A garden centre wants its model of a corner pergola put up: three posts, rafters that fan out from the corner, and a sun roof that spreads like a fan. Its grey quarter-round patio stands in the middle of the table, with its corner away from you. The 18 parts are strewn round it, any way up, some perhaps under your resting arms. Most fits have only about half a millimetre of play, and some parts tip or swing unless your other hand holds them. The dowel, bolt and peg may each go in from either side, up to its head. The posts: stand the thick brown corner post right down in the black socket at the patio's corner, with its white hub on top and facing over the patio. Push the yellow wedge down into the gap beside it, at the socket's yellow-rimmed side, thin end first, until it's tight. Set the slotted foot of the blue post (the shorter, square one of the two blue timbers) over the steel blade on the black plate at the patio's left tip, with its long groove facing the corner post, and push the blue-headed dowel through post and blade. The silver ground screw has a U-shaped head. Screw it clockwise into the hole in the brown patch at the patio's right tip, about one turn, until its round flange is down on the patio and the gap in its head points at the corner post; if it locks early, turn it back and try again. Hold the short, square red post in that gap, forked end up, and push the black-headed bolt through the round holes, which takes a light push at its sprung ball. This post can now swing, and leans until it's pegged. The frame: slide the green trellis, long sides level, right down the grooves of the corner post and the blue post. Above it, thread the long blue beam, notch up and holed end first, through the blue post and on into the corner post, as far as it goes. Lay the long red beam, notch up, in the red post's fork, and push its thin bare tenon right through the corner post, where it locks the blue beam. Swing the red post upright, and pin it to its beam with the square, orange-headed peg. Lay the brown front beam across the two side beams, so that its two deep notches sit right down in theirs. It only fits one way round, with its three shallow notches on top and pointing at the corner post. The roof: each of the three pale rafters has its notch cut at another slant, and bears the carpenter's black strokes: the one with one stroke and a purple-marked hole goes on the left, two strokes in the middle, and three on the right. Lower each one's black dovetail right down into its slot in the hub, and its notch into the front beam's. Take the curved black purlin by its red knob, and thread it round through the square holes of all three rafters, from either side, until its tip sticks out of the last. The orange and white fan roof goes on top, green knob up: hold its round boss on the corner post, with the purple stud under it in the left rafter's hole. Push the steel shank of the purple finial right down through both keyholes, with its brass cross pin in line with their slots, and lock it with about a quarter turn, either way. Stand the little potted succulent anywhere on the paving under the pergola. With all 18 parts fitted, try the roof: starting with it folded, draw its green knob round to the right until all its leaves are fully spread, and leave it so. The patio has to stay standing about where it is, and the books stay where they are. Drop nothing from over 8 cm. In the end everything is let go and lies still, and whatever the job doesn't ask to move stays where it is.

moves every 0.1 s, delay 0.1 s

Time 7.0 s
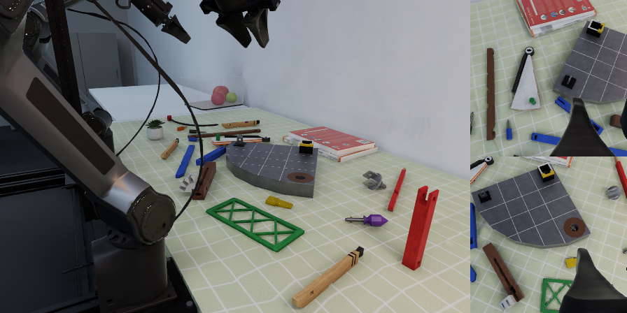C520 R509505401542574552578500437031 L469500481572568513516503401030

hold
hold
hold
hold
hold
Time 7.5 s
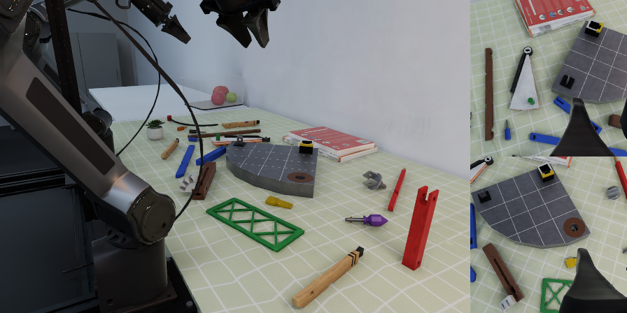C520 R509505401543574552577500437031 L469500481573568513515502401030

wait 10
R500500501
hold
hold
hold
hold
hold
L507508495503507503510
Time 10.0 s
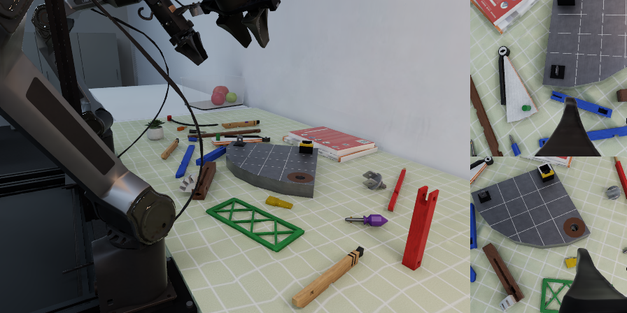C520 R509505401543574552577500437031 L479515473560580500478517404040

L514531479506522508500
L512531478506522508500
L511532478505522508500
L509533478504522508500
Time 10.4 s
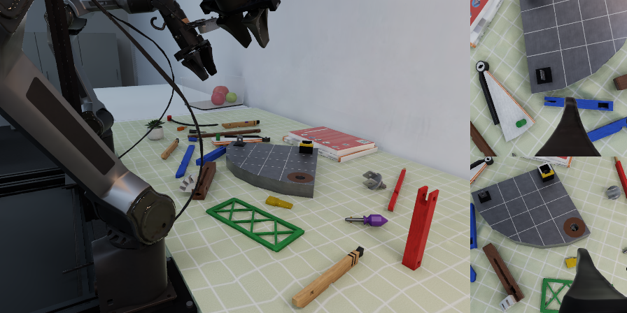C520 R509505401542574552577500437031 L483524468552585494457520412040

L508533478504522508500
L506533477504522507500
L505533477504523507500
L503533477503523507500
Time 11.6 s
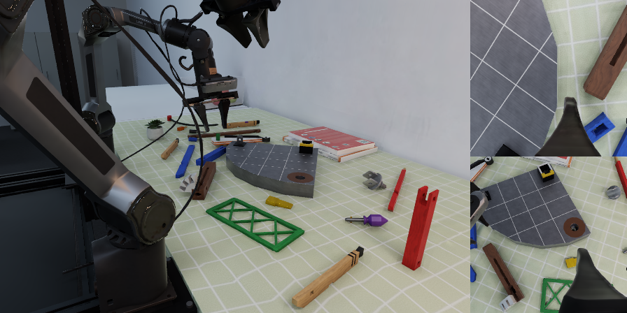C520 R509505401542574552577500437031 L485557449516596479404510473040

L490528482499519505500
L491523485499516505500
L493515490499510503500
L493512491499508503500
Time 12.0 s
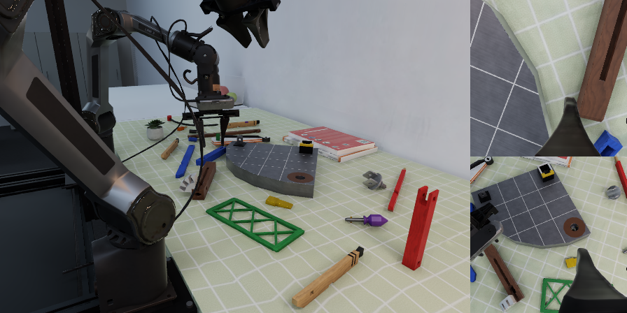C520 R509505401542574552577500437031 L483565445507597477401505491040

L493511492498507503500
L493512492498508503500
L493511493498507503500
L493510493499506502500
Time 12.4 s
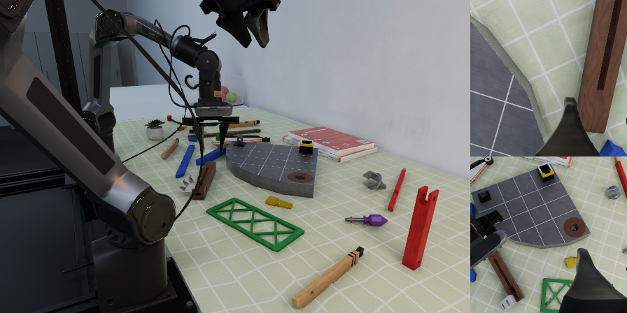C520 R509505401542574552577500437031 L482569443502597476400502500040

L493509493499506502500
L493509494499506503500
L493509495499505503500
L494506496499503502500
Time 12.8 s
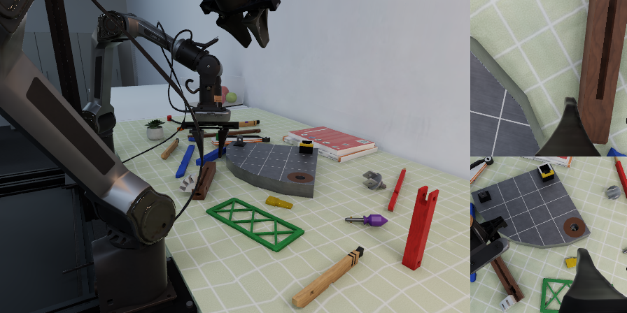C520 R509505401542574552577500437031 L481571441500597476400501506040

L494503497
L495501497
L495501498
L495501498
L495501498
L495501498
L495501498
L496501499
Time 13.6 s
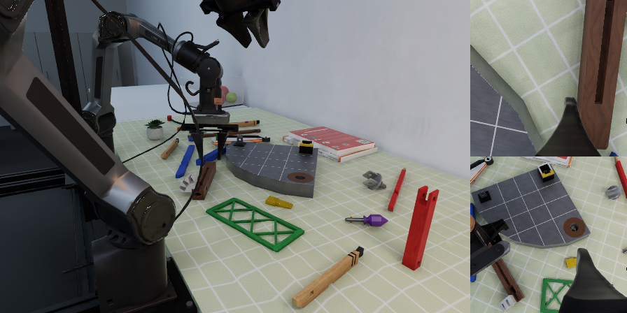C520 R509505401542574552577500437031 L481572441498597476400500508040

L497500499
hold
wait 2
L498505492498500500500
L496511486497500500500
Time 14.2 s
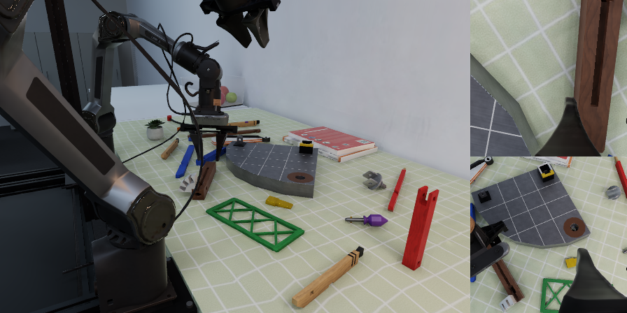C520 R509505401542574552577500437031 L480573440497597475400499508040

L497511486
L498514490
L500515494
L500516496
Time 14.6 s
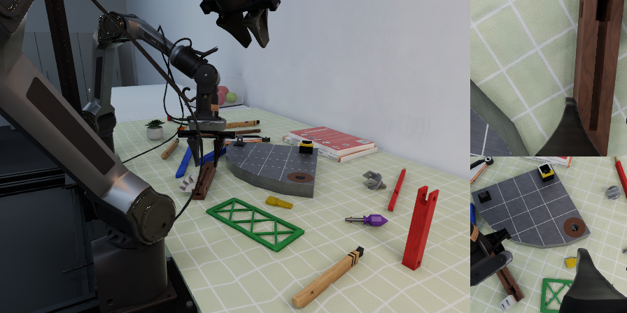C520 R509505401542574552577500437031 L479576436498596473400500509040

L500514497
L500511498
L500510498
L500510498
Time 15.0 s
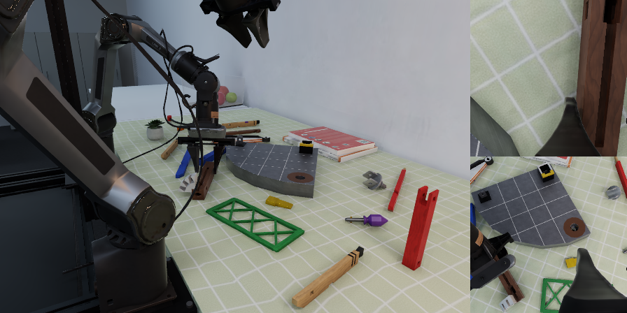C520 R509505402542574552577500437031 L479580435498596473400500508040

L499511497
L499510498
L500507499
L500504500
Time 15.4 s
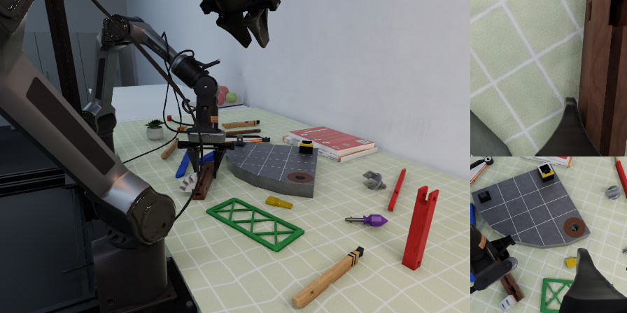C520 R509505402542574552577500437031 L479582435498596473400500508040

L500503500
L500503500
L500502500
L500502500
L500502500
L499502500
L499502500
L500502500
L500502500
L500502500
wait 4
L500500500500500500460
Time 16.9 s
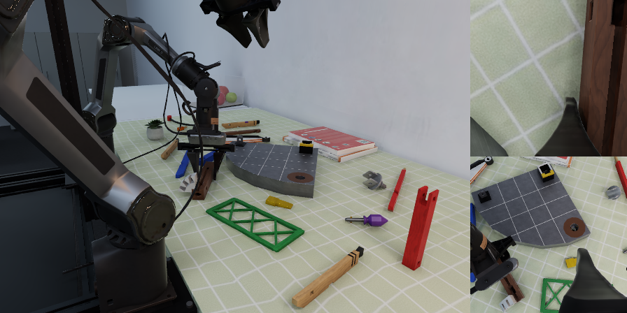C520 R509505402542574552577500437031 L479583434497596473400500509040

L500500500500500500460
L500500500500500500472
L500500500500500500472
L500500500500500500472
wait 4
R500500500500500500510 L500485501
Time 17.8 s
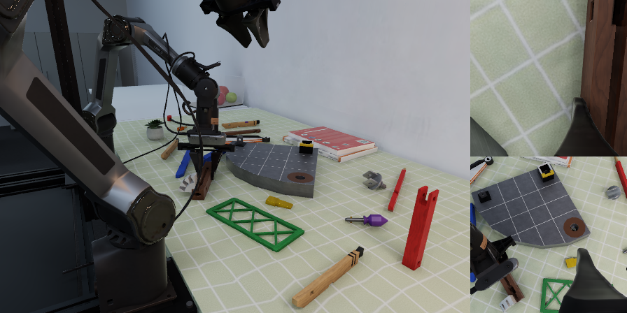C520 R509505402542574552577500437031 L479583434497596473400500509028

R500500499500500500510 L499470501
R500500499500500500506 L500472501
L505463504499499494490
L509458507499497488490
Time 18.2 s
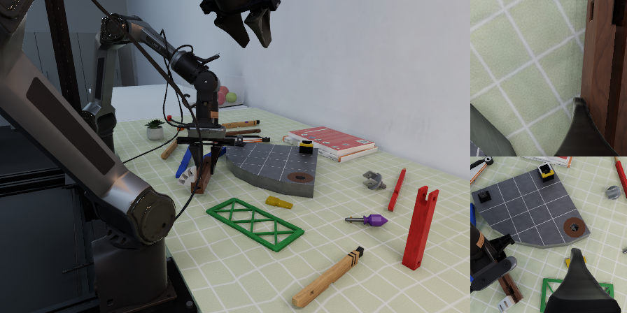C520 R509505402542574552577500437040 L479578434497596473400500509028

L511455509498496485490
L510452511498495484490
L508453513498495484490
L507455513498495484490
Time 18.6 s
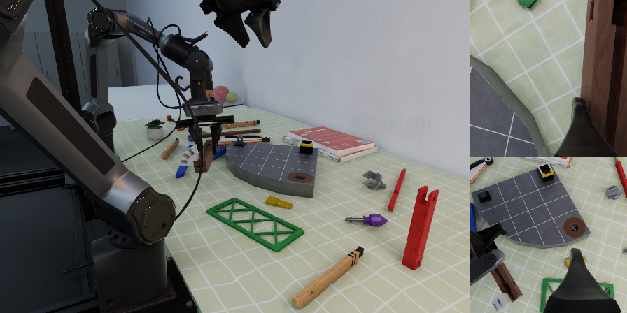C520 R509505402542574552577500437040 L480567435509595470401512507028

L506454513498494483490
L505453514497494482490
L504454514497494483490
L502453514497493483490
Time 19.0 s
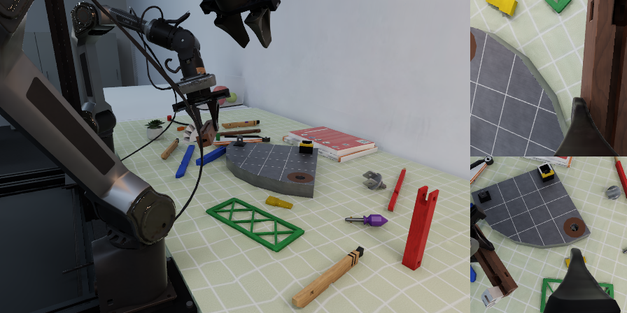C520 R509505402542574552577500437040 L482553438528590468405531502028

L500452514497493483490
L499454514497493483490
L498453515496493483490
L497452516496492483490
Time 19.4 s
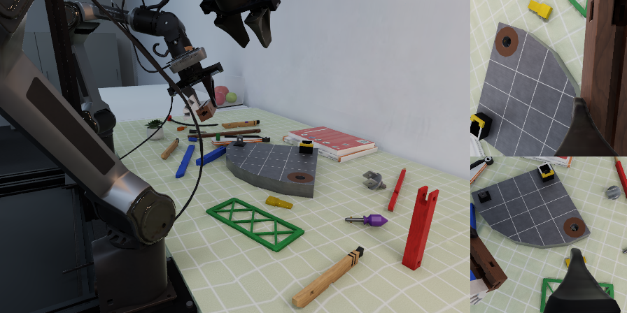C520 R509505402542574552577500437040 L481540441545583467411546496028

L497454515496492484490
L496453515494491483490
L494453516493490483490
L494455515493491484490
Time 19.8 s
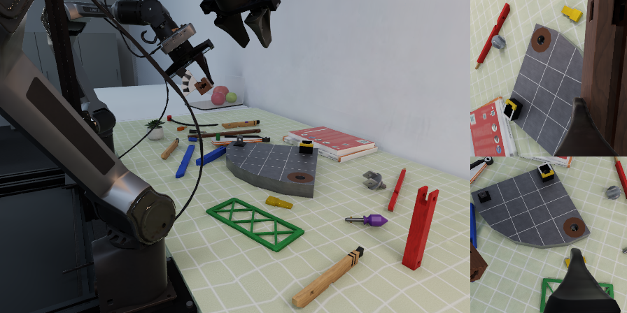C520 R509505401542574552577500437040 L480528445559573467420559488028

L493454514491490485490
L492452514490489485490
L492456512490490486490
L492454513489489486490
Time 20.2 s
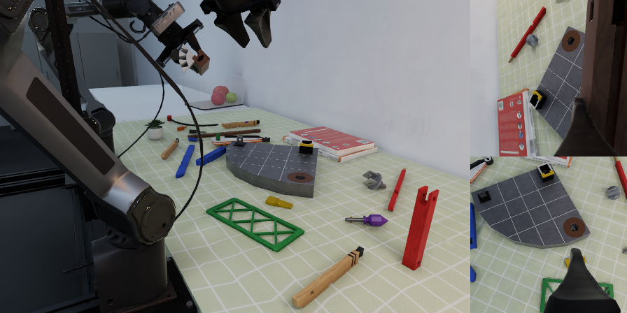C520 R509505401543574552577500437040 L478516448572562468431568476028

L491451514487489485490
L492456512488490486490
L491453513487490486490
L489449514485489485490
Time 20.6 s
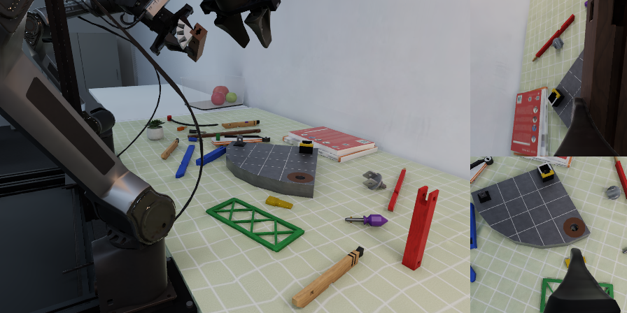C520 R509505401543574552577500437040 L475506451581550469441572463028

L491457512487490487490
L490455512485490487490
L489453513483489487490
L489450515480488486490
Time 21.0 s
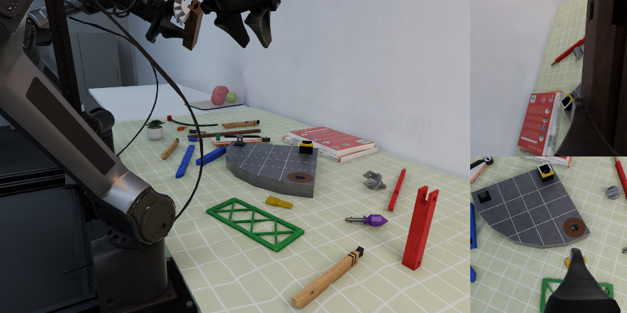C520 R509505401543574552577500437040 L473496454588539472452571448028

L489450515478488486490
R496503510501497503500 L492456515476488488490
R492507520502494506500 L495462515476489491490
R488511531504490509500 L501472514477489494490
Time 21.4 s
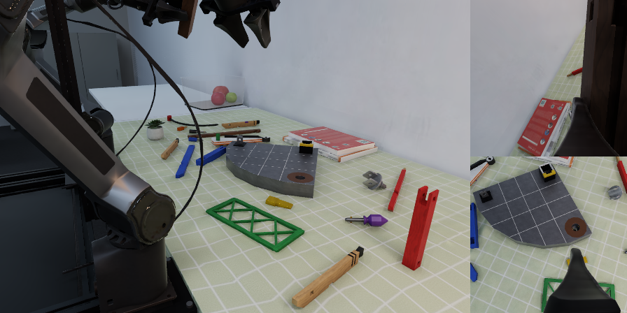C520 R508505402541574553578502438040 L472485458594525476466560428028

R486513539505487511500 L506480513478490496490
R488512536504489510500 L507485511482492497490
R488512537505489511500 L512495512484493500490
R487511539506489512500 L519505512484493503490
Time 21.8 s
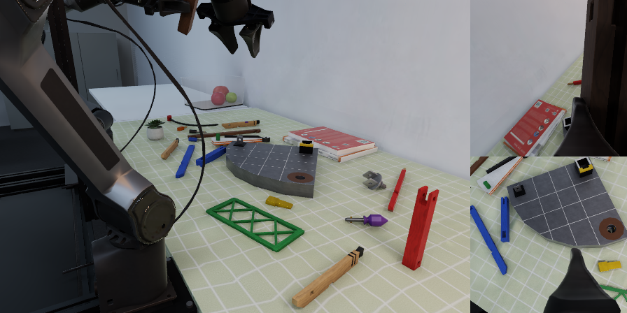C520 R503509411526576560584513447040 L473481460596520480473545415028

R488507534506491510500 L519506511486494503490
R490506533507492511500 L521514510487494505490
R490505535508492511500 L522521510487494507490
R491504534508492510500 L522523510487494508490
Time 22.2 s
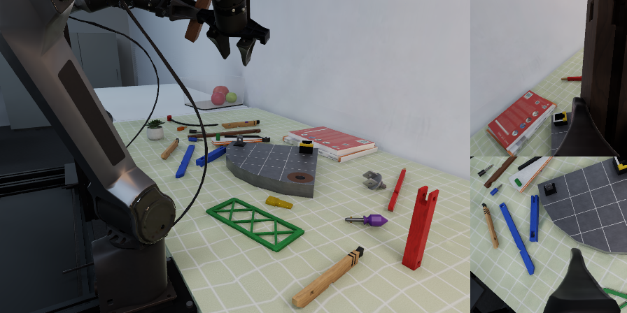C520 R498512423508574567586528458040 L480486462595525482475529408028

R493503534509493510500 L522527509489494509490
R494502534509494511500 L522530509490494509490
R495502534510495511500 L521532508490494509490
R497500524507497508500 L514519508494495506490
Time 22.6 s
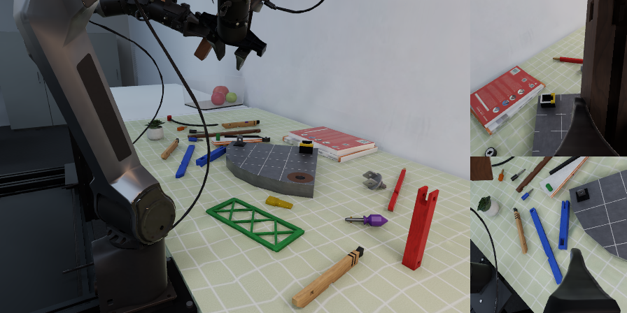C520 R495514432495569572585540467040 L487496464592535482475516404028

R500499524507498508500 L513520506494495506490
R501500527508498509500 L513524506494495507490
R501501532510498511500 L515532506494495509490
R501500524508499508500 L511523505496496506490
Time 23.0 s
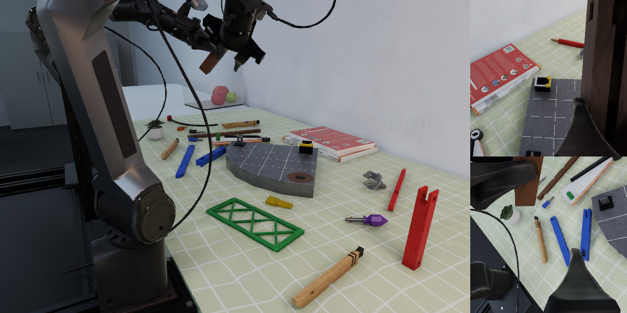C520 R494514441484561578581553475040 L493507465587545483479505402028

R504499523508500508500 L510523504496496506490
R506500523508501508500 L509524503496496506490
R507501525508501508500 L509526503496496507490
R507501523507501508500 L509524503497497506490
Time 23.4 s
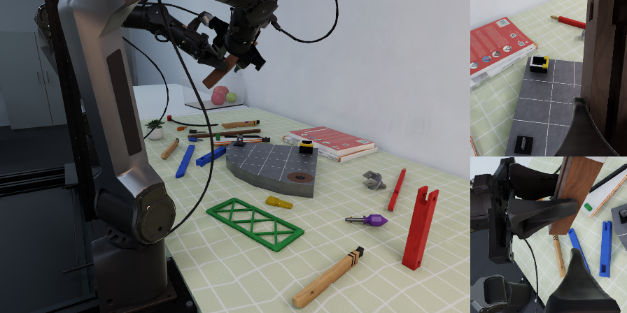C520 R494514448478552583575563480040 L496518465582554483481497402028

R505500515505501505500 L506512504498497503490
R506499514505502504500 L504502504
R508500514505502504500 L503495503
R508501515505502505500 L503494503500498497490
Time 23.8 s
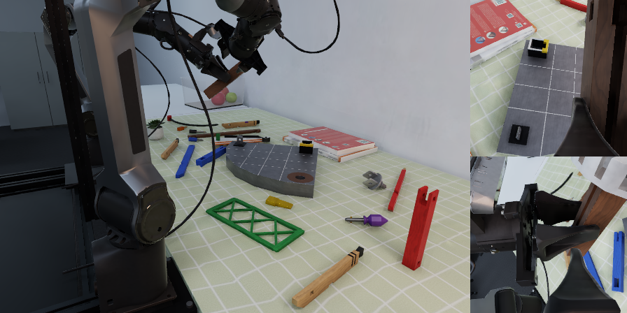C520 R496514453477545586571569483040 L497524465579559483483494402028

R508502514505502505500 L503494503501499497490
R507501512504502504500 L502494503
R507500511504502504500 L502494503
R506501510503502503500 L502494503
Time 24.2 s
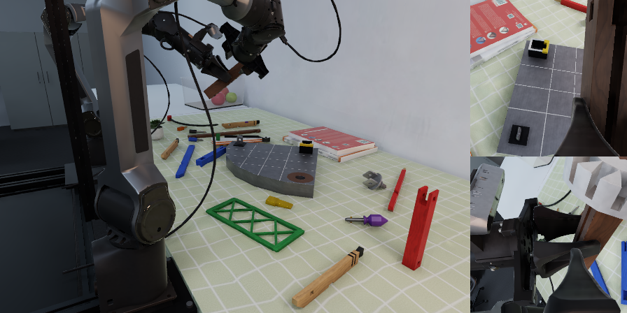C520 R498515457476540588566573485040 L497524466579559483483494402028

R506501510503502503500 L502494503
R505500508503501502500 L502494503
R503500506 L502494503
R502500504 L502494503
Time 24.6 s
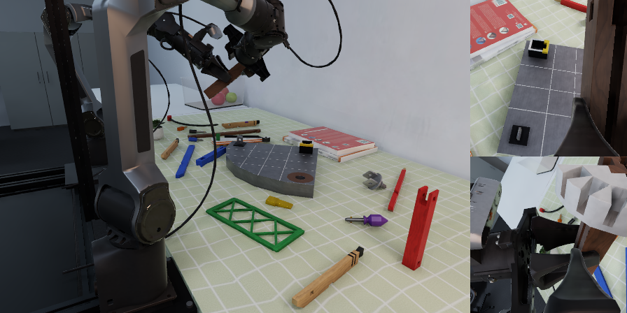C520 R500515459477537590564576486040 L497524466579559483483494402028

R502499503 L502494503
R502499502 L502494503
R501500502 L502494502
R501500502 L502495502
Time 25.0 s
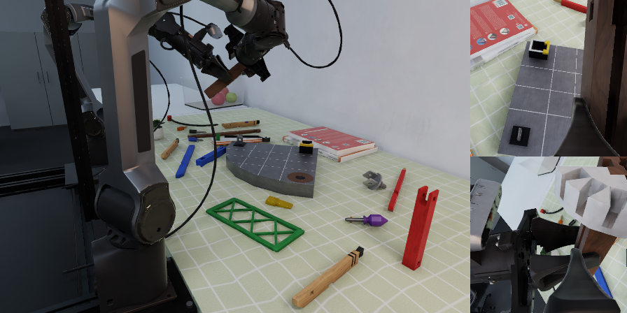C520 R500515460477536590564576486040 L497524466580558483483494402028

R501500502 L501496501
R501500502 L501496501
R501500502 L501496501
R501500502 L501496501
R501500502 L501497501
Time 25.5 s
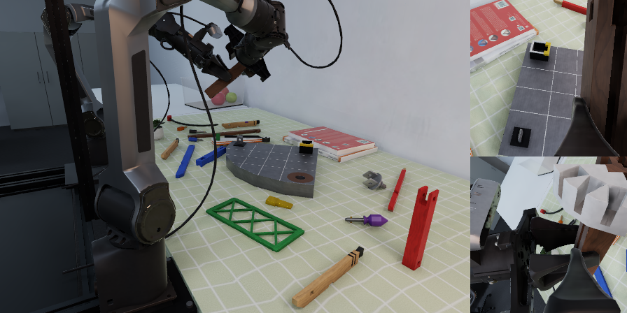C520 R500515460477536590564576486040 L497524466580558483483495402028

L501497501
L501497501
L500497501
L500497501
L500497501
L500497500
R498504508500500501500 L500497500
R496507514 L500497500
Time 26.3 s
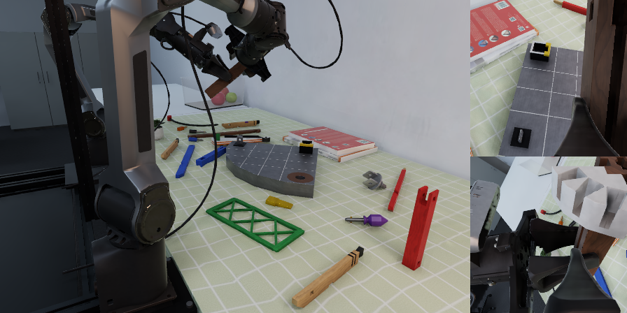C520 R500515460477536590564576486040 L498523466580558484484495402028

R495508516500500502500 L500497501
R494507515 L500497501
R495506513 L500497500
R496504511 L500497500
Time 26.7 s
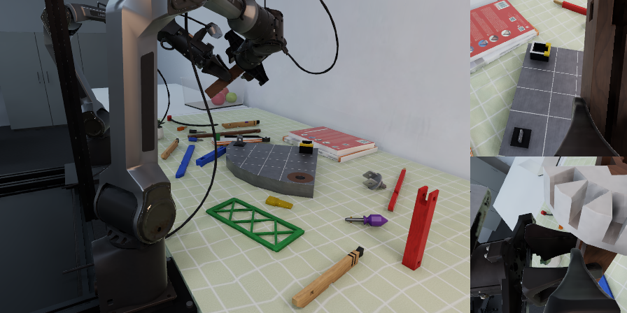C520 R499518465476536590562577486040 L498523466580558484484495402028

R496504510501500501500 L500497500
R496503507 L500497501
R496502507 L500497501
R496502508 L500497500
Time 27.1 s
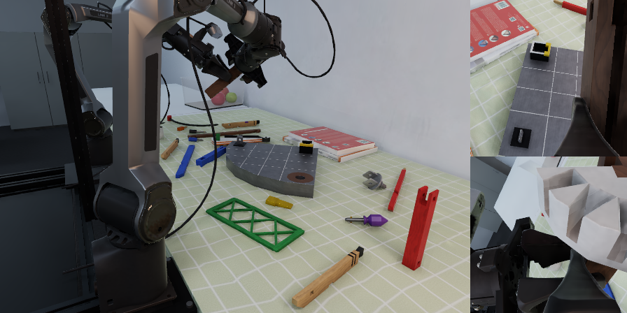C520 R499519468476535591561578486041 L498523466580558484484495402028

R495502508 L500497500
R496501506 L500497500
R497501503 L500497501
R497500501 L500497501
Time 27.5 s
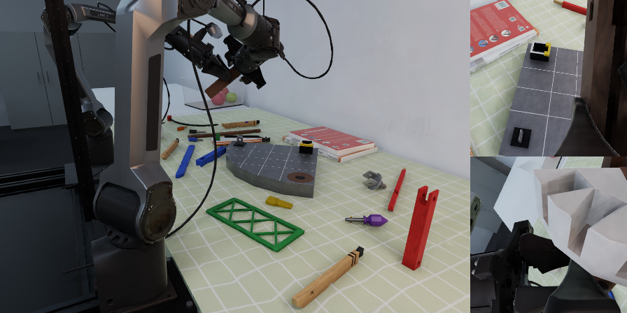C520 R499520470477535591562578486041 L498523466580558484484495402028

R497500501 L500497500
R497500501 L500497500
R497500501 L500497500
R497500501 L500497501
R497500501 L500497501
R498500500 L500497501
L500497500
L500497500
